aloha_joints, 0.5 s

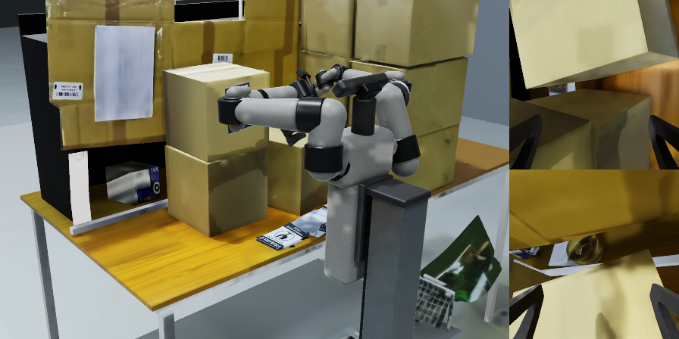R joints -70 54 -47 -63 100 41 -7, 630 -348 337, 79 28 -55, 5 -92 -40, 89. L joints -85 20 -66 -117 38 68 -11, 427 -135 315, 57 -34 -75, -79 4 -62, 90. Camera -981 1166 885, 72 -60 -34, -64 -77 0
[-1.481, 0.349, -1.154, -2.047, 0.664, 1.182, -0.187, 1.00, -1.225, 0.939, -0.828, -1.094, 1.740, 0.709, -0.124, 0.99]

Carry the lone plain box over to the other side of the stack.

[-1.398, 0.235, -1.311, -1.927, 0.467, 1.135, -0.110, 0.99, -1.179, 0.952, -0.779, -1.014, 1.535, 0.746, -0.332, 0.99]
